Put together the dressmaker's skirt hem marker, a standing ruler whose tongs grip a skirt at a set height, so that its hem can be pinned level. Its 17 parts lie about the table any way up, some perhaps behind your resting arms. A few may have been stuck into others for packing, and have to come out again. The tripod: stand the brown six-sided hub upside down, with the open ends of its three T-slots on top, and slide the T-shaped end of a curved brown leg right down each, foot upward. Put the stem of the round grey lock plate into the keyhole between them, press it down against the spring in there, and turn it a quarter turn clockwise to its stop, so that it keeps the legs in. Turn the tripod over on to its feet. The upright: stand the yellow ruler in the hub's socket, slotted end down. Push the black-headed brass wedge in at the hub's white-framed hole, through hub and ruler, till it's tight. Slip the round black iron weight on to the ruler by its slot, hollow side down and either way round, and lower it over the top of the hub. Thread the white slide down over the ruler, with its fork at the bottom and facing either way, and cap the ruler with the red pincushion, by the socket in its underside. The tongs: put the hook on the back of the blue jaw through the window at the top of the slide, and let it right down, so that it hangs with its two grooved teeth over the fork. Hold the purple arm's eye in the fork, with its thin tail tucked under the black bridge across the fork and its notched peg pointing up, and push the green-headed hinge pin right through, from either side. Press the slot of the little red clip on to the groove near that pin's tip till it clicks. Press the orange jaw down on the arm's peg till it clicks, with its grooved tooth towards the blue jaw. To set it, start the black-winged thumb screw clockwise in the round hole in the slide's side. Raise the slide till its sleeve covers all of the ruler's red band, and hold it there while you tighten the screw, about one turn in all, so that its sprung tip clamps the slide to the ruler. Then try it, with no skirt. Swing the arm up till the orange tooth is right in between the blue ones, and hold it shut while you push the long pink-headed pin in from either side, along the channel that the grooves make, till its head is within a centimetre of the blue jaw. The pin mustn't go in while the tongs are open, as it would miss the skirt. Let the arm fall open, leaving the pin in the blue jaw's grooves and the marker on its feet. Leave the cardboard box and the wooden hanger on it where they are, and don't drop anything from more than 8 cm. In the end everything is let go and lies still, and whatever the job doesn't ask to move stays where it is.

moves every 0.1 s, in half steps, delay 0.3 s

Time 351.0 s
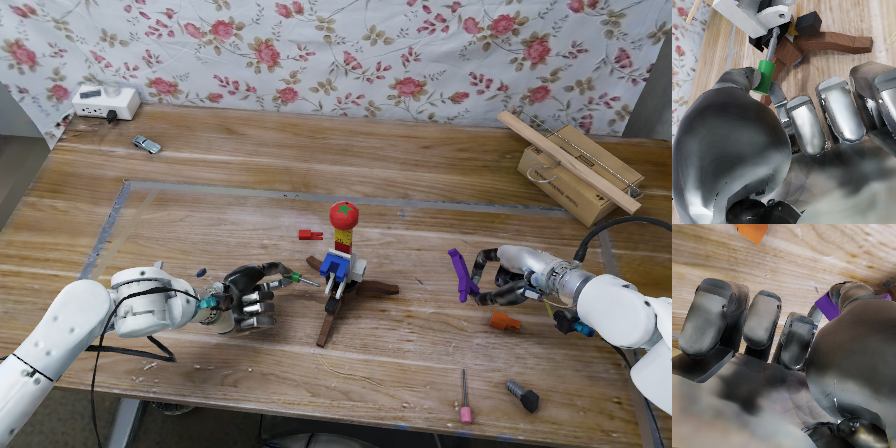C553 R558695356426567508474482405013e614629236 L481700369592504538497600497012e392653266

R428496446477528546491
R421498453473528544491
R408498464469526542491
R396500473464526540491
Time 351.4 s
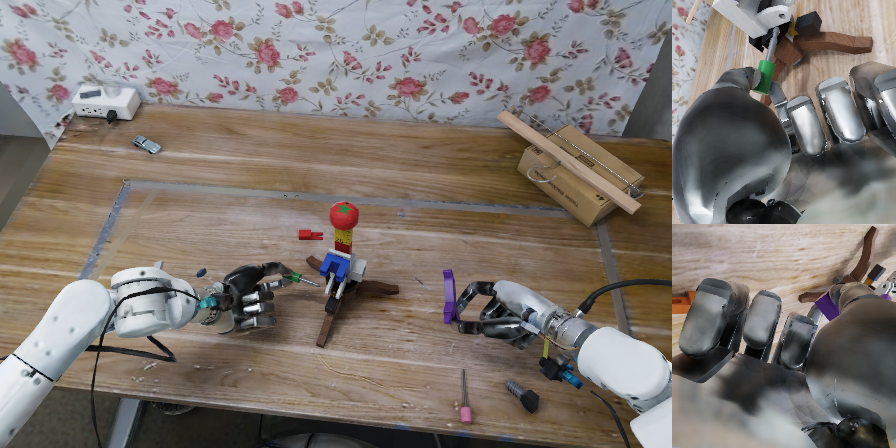C553 R547693343409539516467459415013e609636221 L481700369592504538497600497012e392653266

R381502488462522538491
R372500498462520536491
R378500508466514532491
R385496513470510528491
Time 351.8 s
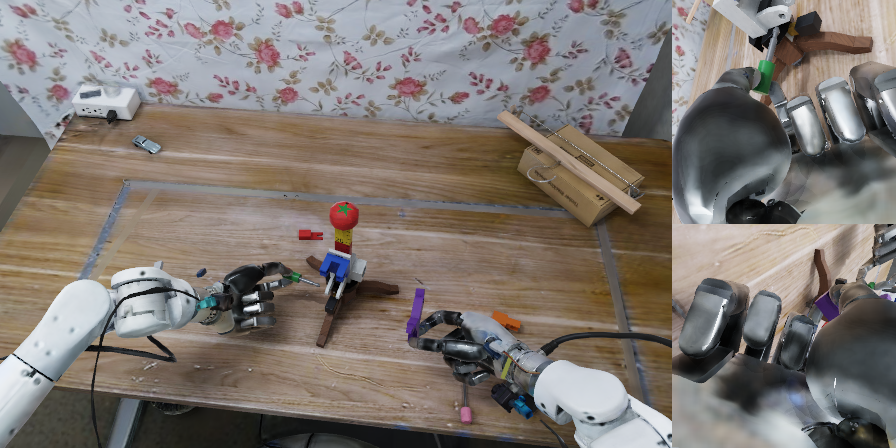C553 R526695336406515529469427439013e597649218 L481700369592504538497600497012e392653266

R405498518475508522491
R417498515479504517491e443536556
R425502515479502515491e453526555
R429506515479502513491
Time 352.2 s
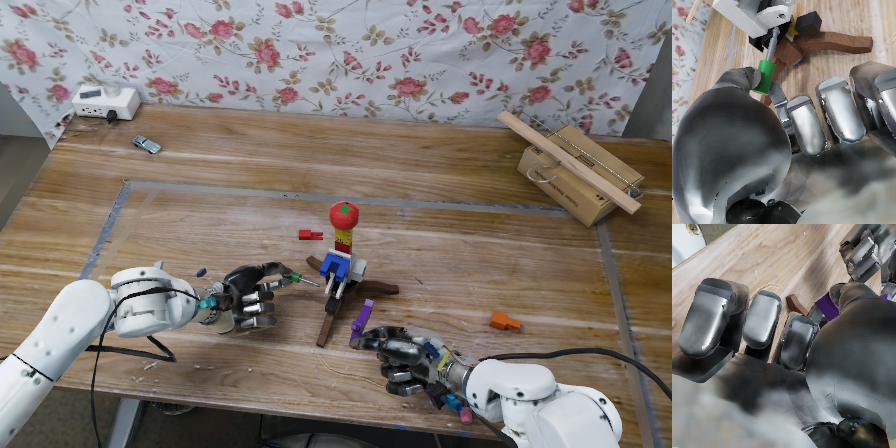C553 R507696336407506535479411459013e584661225 L481700369592504538497600497012e392653266

R455500511489502509491
R480496505
Re506498506
Re508498503
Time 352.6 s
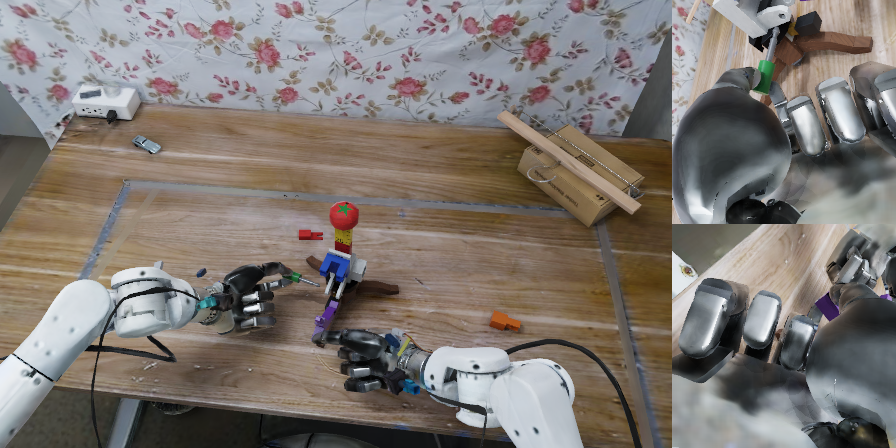C553 R492697339407502536488404473013e574667234 L481700369592504538497600497012e392653266

hold
hold
hold
hold
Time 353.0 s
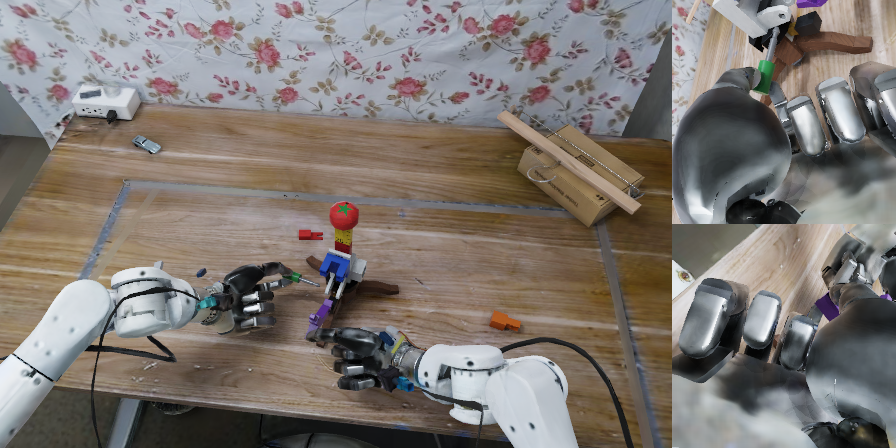C553 R492697339407502537488404473013e573667235 L481700369592504538497600497012e392653266

hold
hold
hold
hold
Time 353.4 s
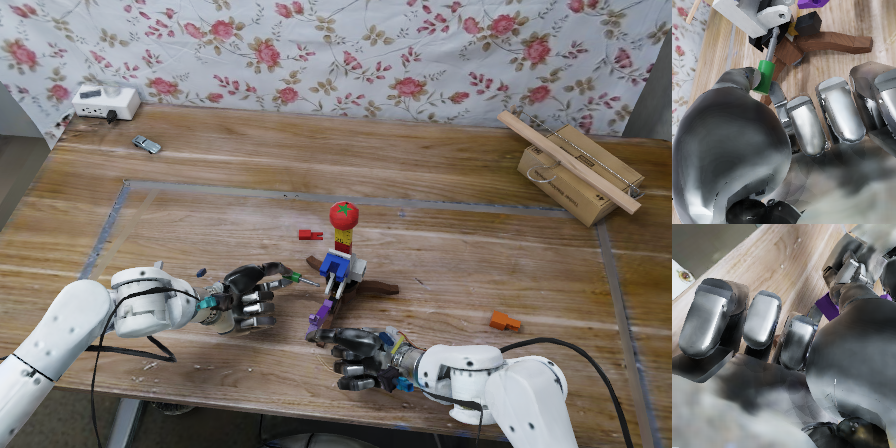C553 R492697339407502537488404473013e573667235 L481700369592504538497600497012e392653266

R504500506
R507500512502502504491
R509500513504502504491e532488504
R506504506e528488504
R506508500
hold
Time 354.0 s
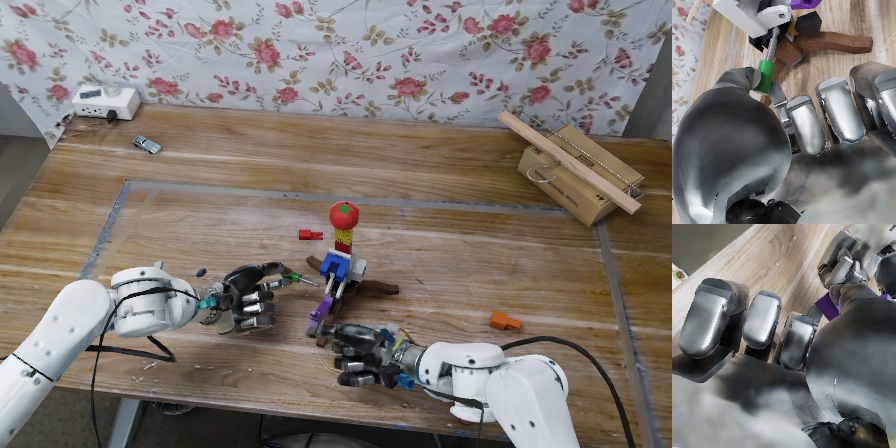C553 R492696341407499537490404472013e574667235 L481700369592504538497600497012e392653266

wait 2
R502500504
R504498508
R505498510
R505498512e527488516
R504500508e527488512
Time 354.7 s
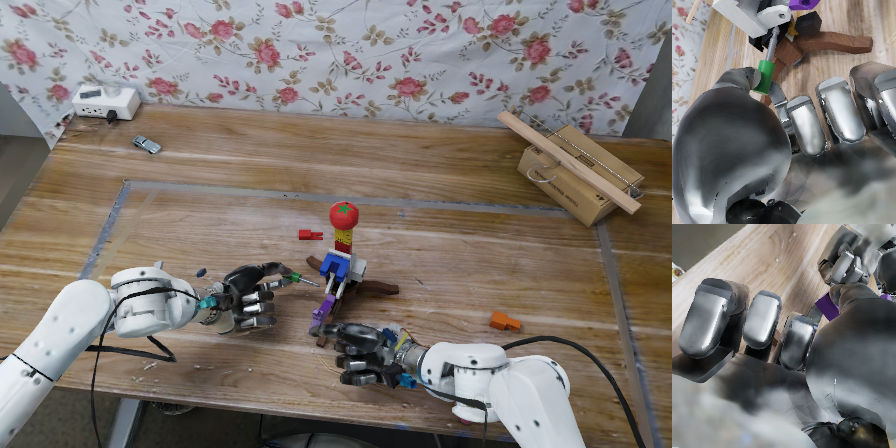C553 R493697341407499538489405472013e577665236 L481700369592504538497600497012e392653266

R506504504
hold
hold
hold
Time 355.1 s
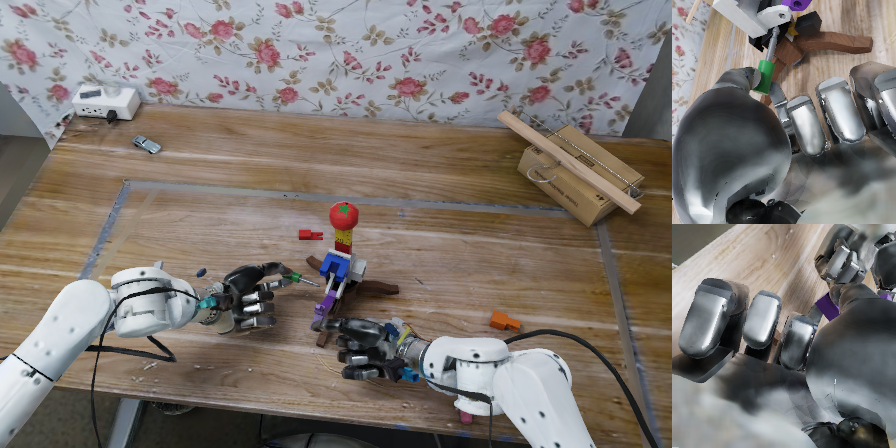C553 R494697343407499538489405472013e580664238 L481700369592504538497600497012e392653266

R502500506
R505500512
R507500512
R507500512500498502491e525486518
R507502514e529484520
R507504510
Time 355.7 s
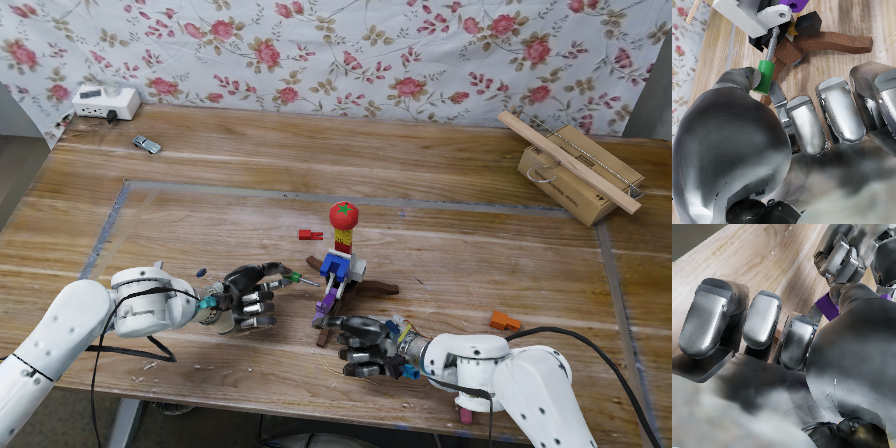C553 R494697344407499538489405472013e581664239 L481700369592504538497600497012e392653266

R503500508
R503500510
R503500508e513492511
Re512492507
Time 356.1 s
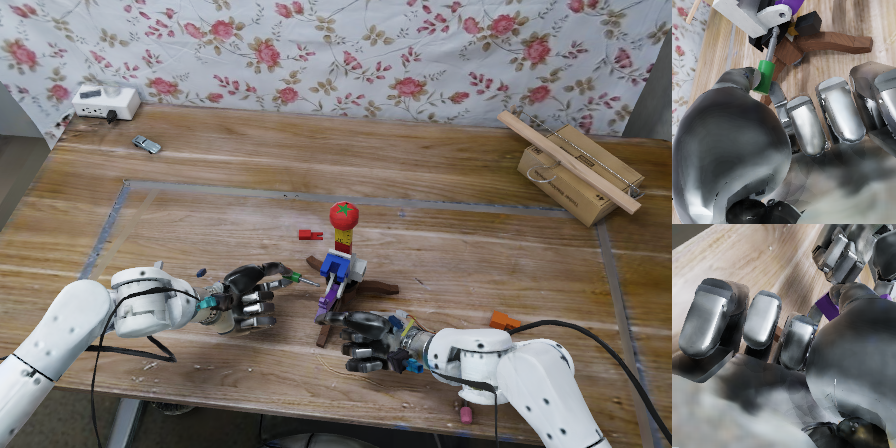C553 R495697346407499537490405472013e584662242 L481700369592504538497600497012e392653266

hold
hold
hold
hold
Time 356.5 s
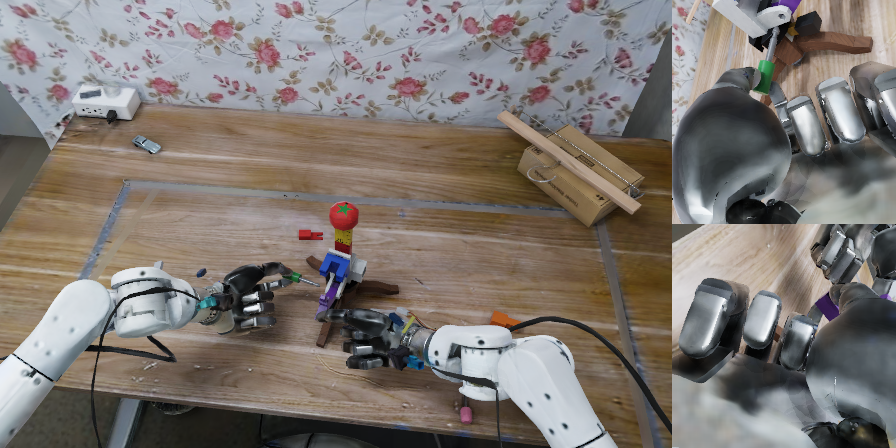C553 R496697347407498537490405472013e586661243 L481700369592504538497600497012e392653266

R500498500500502498491
R498498500
hold
hold
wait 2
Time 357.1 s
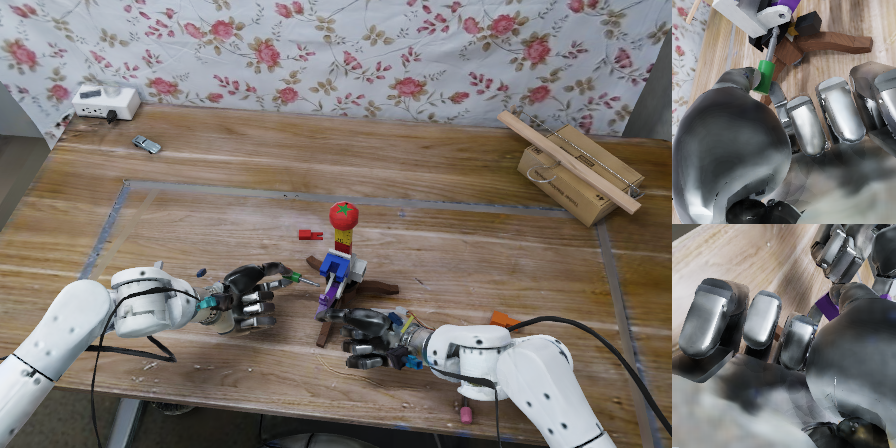C553 R496697347407499538489405472013e585661243 L481700369592504538497600497012e392653266

L506500496504498500492
L512500493508498499492
L517502487508500497492
L513502489
L507502492
L504500496
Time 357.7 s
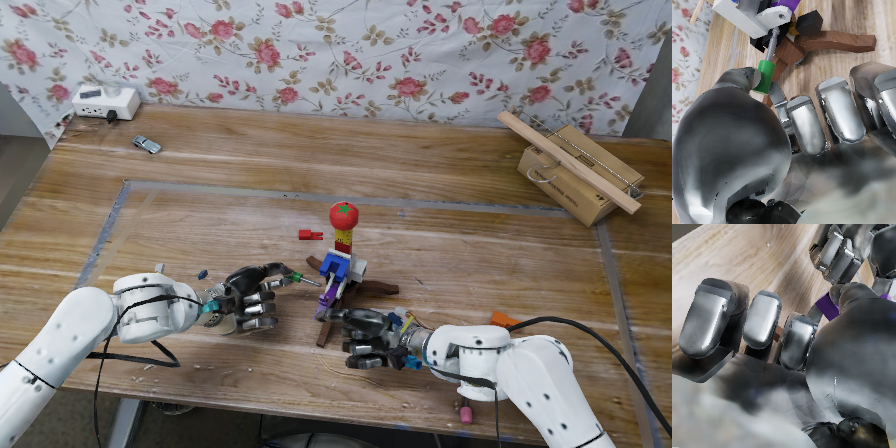C553 R495697347407499538489405472013e585661243 L481700369592503539496600501012e392654264

hold
hold
hold
hold
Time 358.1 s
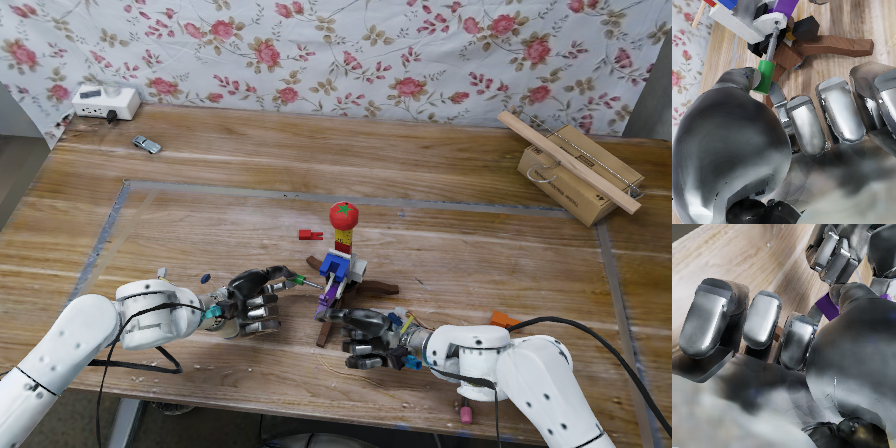C553 R495697347407499538489405472013e585661243 L483700368592502539497600502012e392654263

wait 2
L508500497502500498492
L514500497
L518502493
L517502491
L514500493
L514500493
L514500495
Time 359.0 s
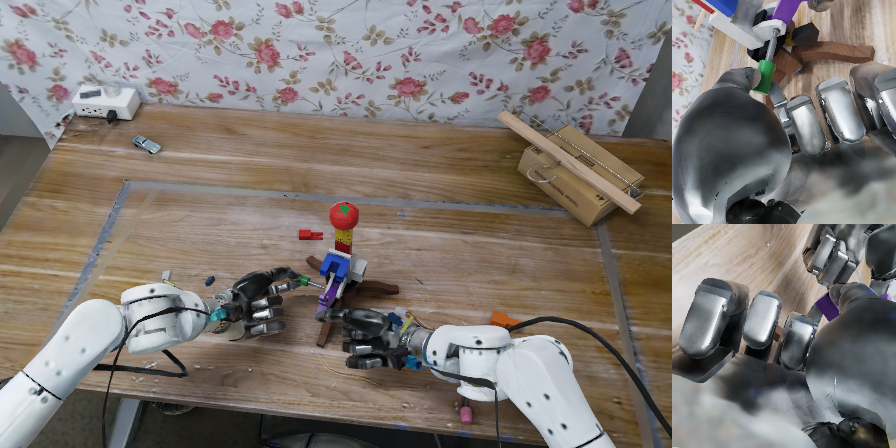C553 R495697347407499538489405472013e585661243 L485700368592501539498600503012e393655262

L512500495
L506500498
hold
hold
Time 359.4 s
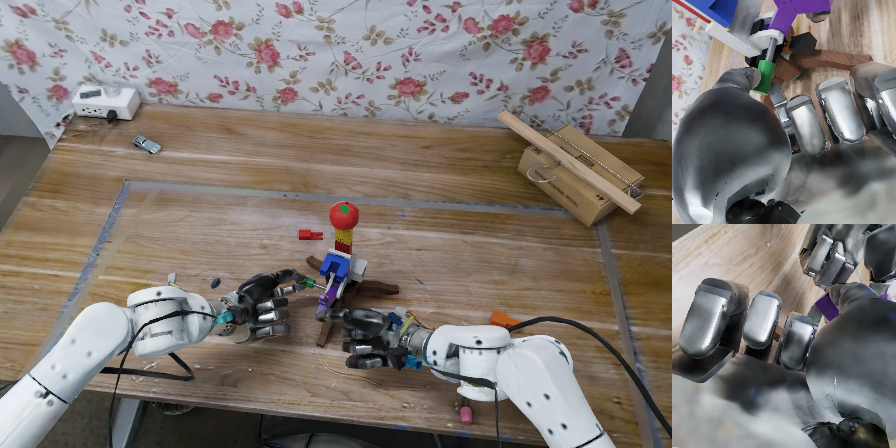C553 R496697347407499538489405472013e585661243 L487700367592501539498600503012e394656262

hold
L506500498502500500492
L510498497
L512498495
L512500495500500502492
L508500496
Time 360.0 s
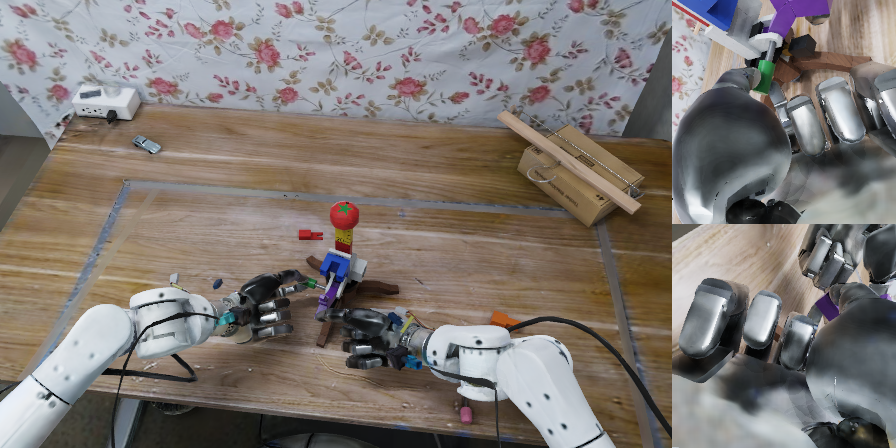C553 R496697347407499538489405472013e585661243 L488700366592501539498600504012e394656262

L504500498
hold
hold
R500500500500500500525
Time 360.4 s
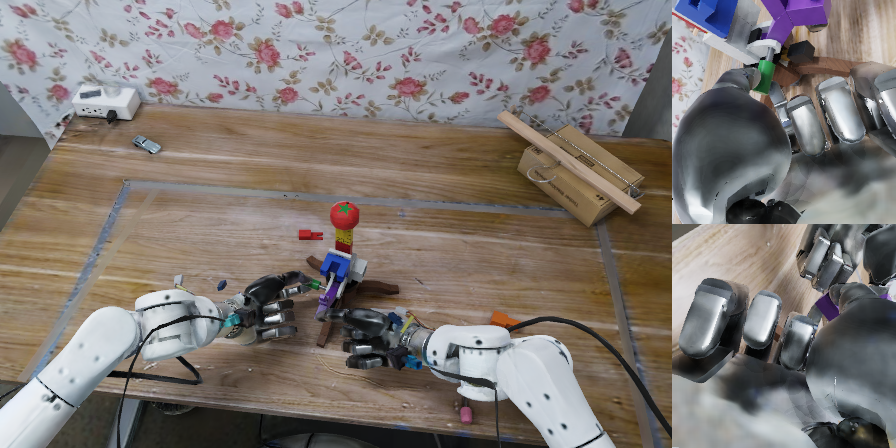C553 R496697347407499538489405472013e585661243 L489700366592501539497600504012e395657262

R500500500500500500525
R502500496500500500515
R505500492
R521500487e529484488
R535502486e537478484
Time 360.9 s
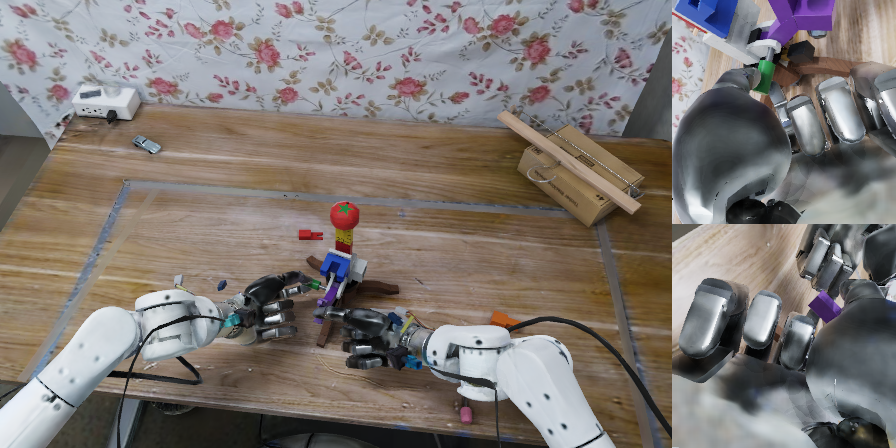C553 R495697347407499538489405472030e586661243 L489700366592501539497600504012e395657262

R539506489
R524504494
R520502495
R520500495
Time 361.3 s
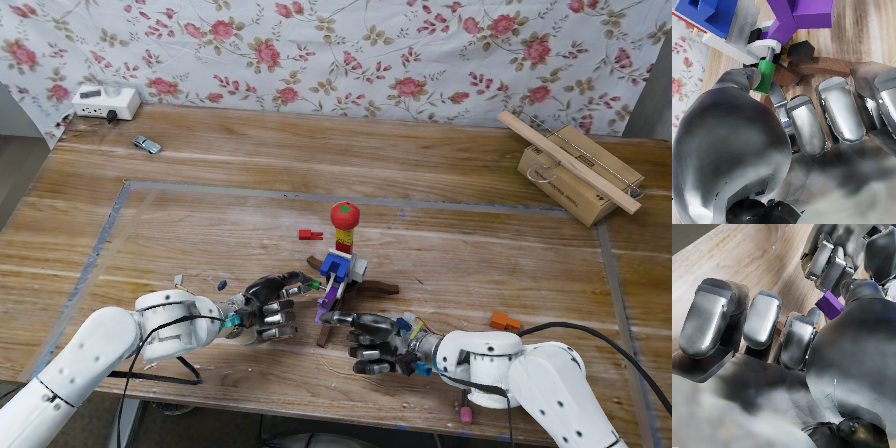C553 R500696344407499537490405472031e590658240 L490700366592501539497600504012e395657262

R520502495
R518502497
R518500497
R520500497
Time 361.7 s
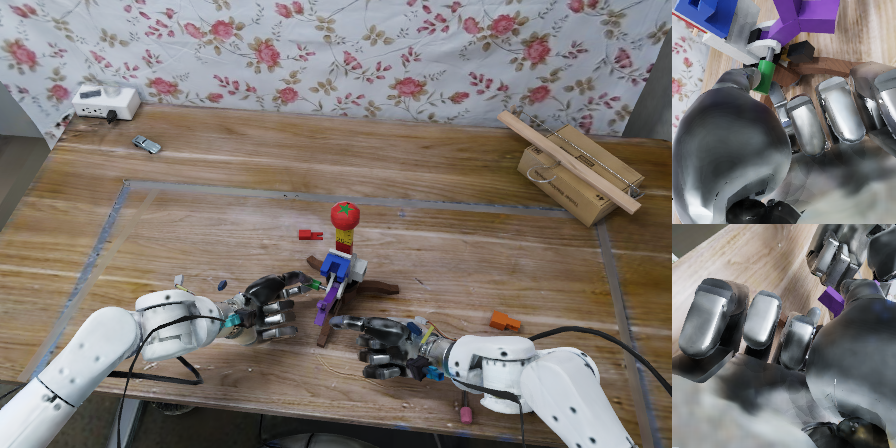C553 R502697343407499537490405472031e592657239 L490700366592501539497600504012e395657262

R518500497
R512502497
R506502500
hold
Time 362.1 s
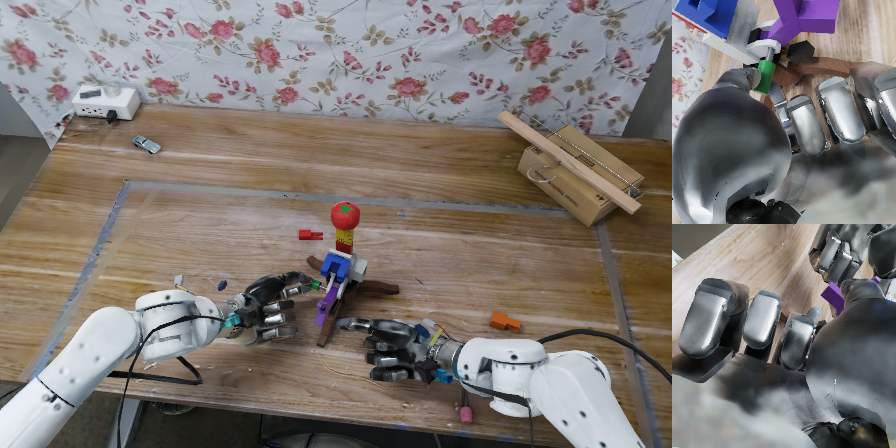C553 R506696342407499537490405472031e594656237 L490700366592501539497600504012e395657262

R502500504
R502500502
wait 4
R545480513523500490505
R588462524547500481505
R600462524555500476507
R587472517553498477506
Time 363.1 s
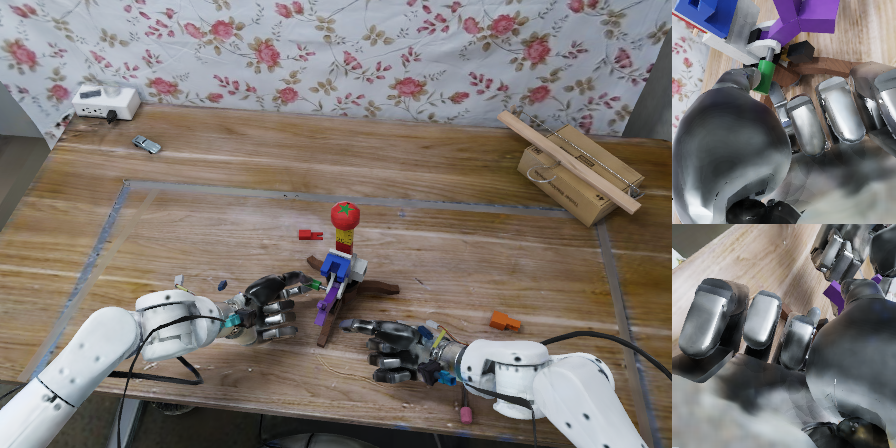C553 R508696343407499538488406468032e595654235 L490700366592501539497600504012e395657262

R563484518553498479507
R548494523553500479505
R516506527551500479506
R494514530553500479500
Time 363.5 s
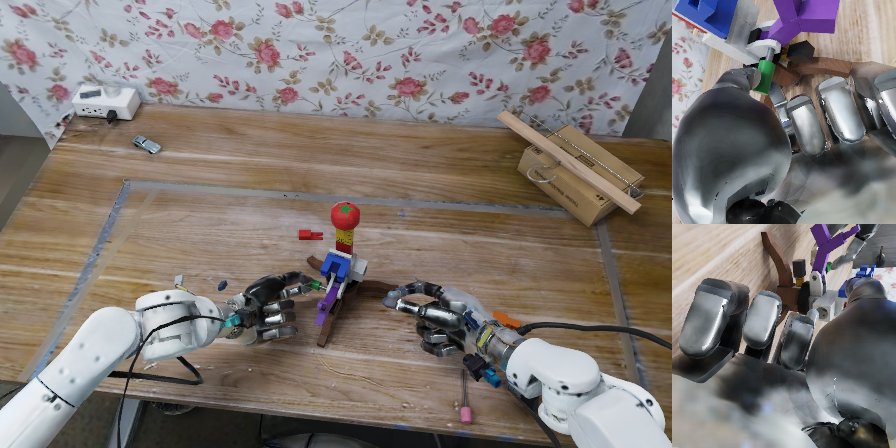C553 R526686350407499537474430434040e603646226 L490700366592501539497600504012e395657262

R468520536551498481500
R455524541551498483500
R449524541545500485500
R447524541539500487500
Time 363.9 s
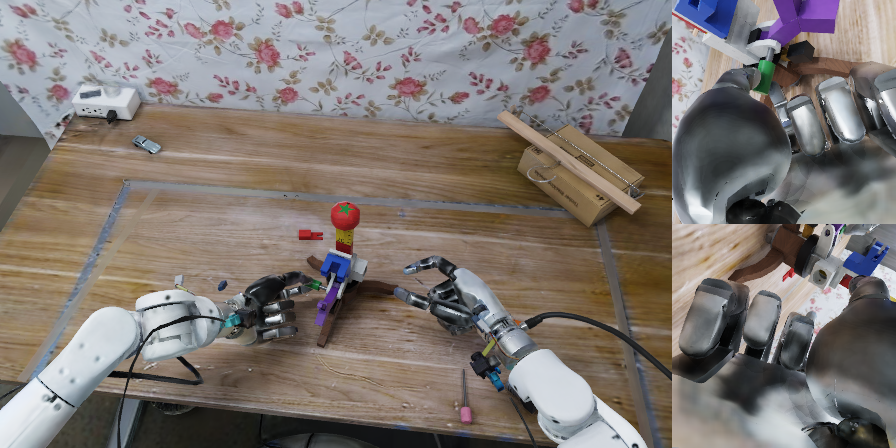C553 R528687357407501536465472411046e598651225 L490700366592501539497600504012e395657262

R468514526522500495500
R487504513
R498498506
hold
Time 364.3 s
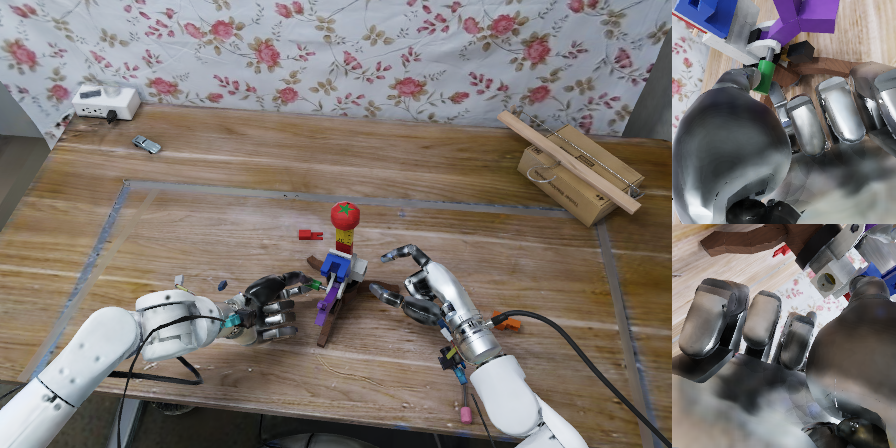C553 R519691363407500536464501407047e589659232 L490700366592501539497600504012e395657262

hold
hold
hold
hold
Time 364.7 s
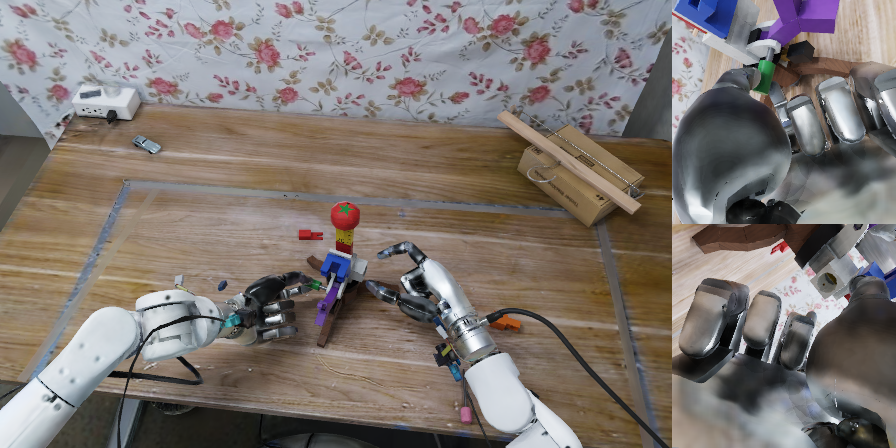C553 R519691364407500536464501407047e588660234 L490700366592501539497600504012e395657262

hold
R482514507
R467524512
R463520512
R469510512
R475504512
R479504511
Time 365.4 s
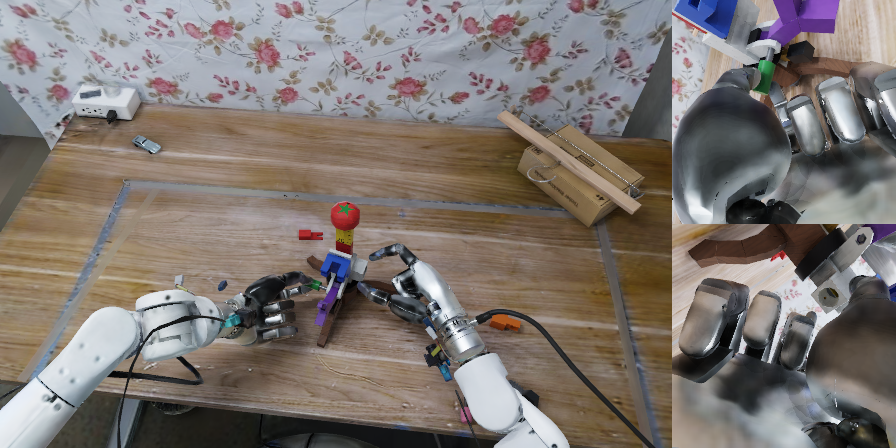C553 R515694365407500536464501407047e585661236 L490700366592501539497600504012e395657262

R485502509
R488500507500500500494
R488500505500500500494
R486500507
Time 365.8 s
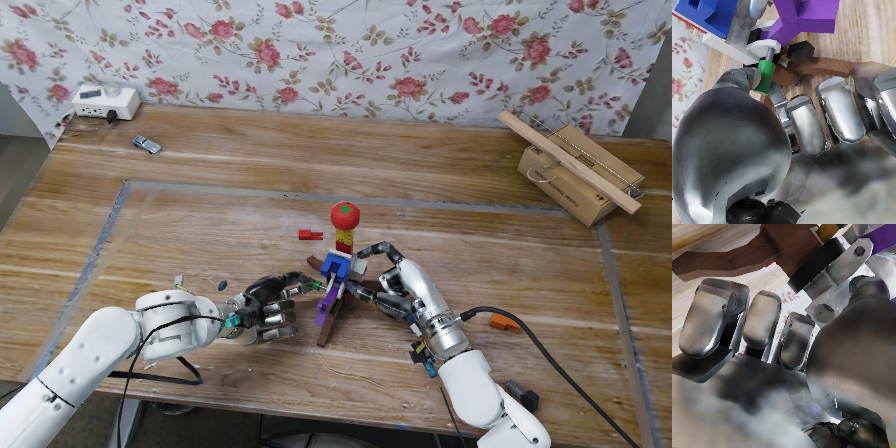C553 R510695367407500536464501407047e582663238 L490700366592501539497600504012e395657262

R486498507
R490496507500500498493
R494494504500500500493
R496496502500500500473
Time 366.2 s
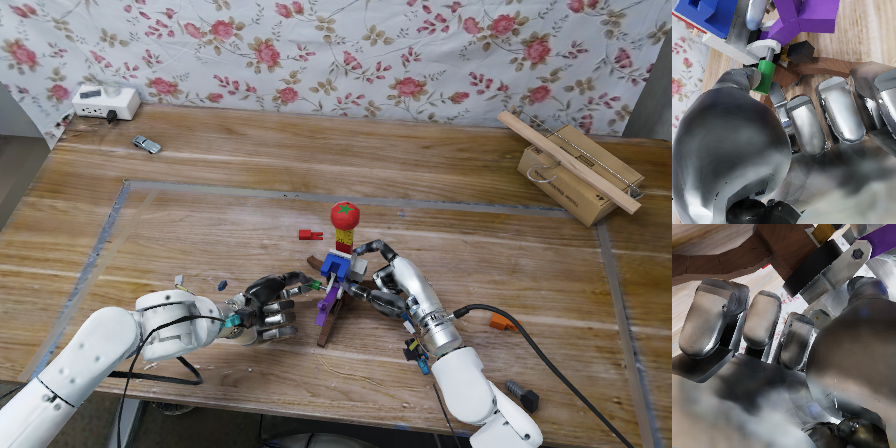C553 R508695368407500536464501407044e581664239 L490700366592501539497600504012e395657262

R498498500500500500475
R500500500500500500487
R500500500500500500488
R500500500500500500488
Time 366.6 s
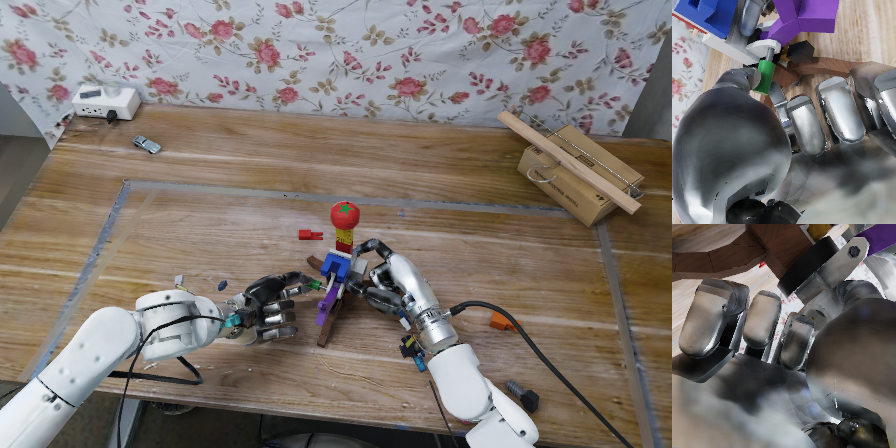C553 R506695369407500536464501407026e580664240 L490700366592501539497600504012e395657262

hold
hold
hold
hold
